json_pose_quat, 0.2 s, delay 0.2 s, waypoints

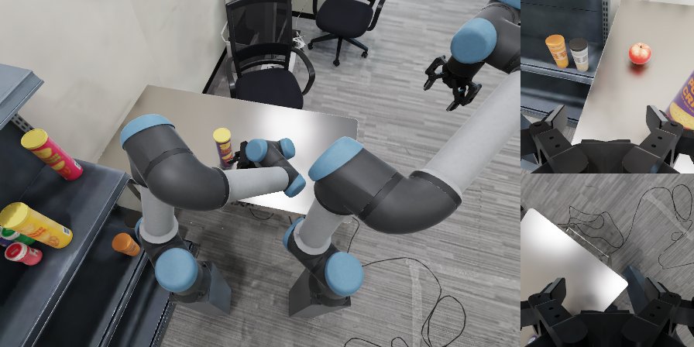R 452 -512 514, 0 0 -100, -88 -47 0, 85. L 409 138 125, 0 79 -62, 100 0 0, 85. Camera -160 -2 1124, 49 1 -87, 2 -100 0
{"right": {"position": [0.452, -0.512, 0.514], "rotation": [0.000, 0.858, -0.514, -0.001], "gripper": 0.085}, "left": {"position": [0.409, 0.138, 0.125], "rotation": [0.309, -0.635, -0.637, -0.309], "gripper": 0.085}}

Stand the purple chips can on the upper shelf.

{"right": {"rotation": [0.000, 0.857, -0.515, -0.001]}, "left": {"position": [0.449, 0.105, 0.158], "rotation": [0.305, -0.636, -0.640, -0.306]}}
